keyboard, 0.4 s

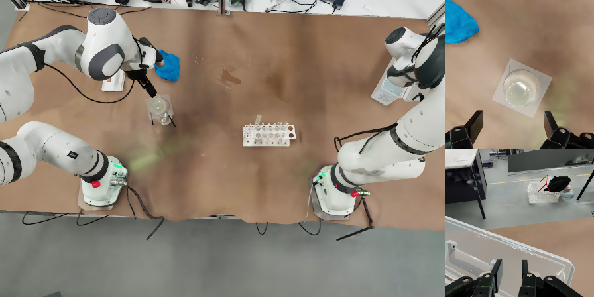R 930 891 625, 81 57 -14, -17 0 -98, 29. L -282 815 517, 4 100 3, 65 -1 -76, 76. Camera 1080, 2 95 32, 100 -2 0

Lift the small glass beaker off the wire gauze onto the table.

R> a29 r23 w5 k1 q3 j2 L> d3 f39 w1 x1
